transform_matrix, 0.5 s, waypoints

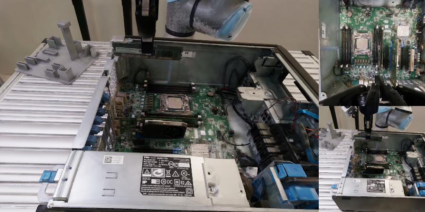R 365 -121 226, 1 0 -100, 100 -6 1, 1. Camera 680 -119 392, -69 6 -72, 4 100 5
matrix: 0.059 0.998 0.005 0.365 0.998 -0.059 0.002 -0.121 0.002 0.005 -1.000 0.226; gripper: 0.001

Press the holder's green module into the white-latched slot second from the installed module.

matrix: 0.051 0.999 0.005 0.367 0.999 -0.051 0.001 -0.111 0.002 0.005 -1.000 0.224; gripper: 0.000
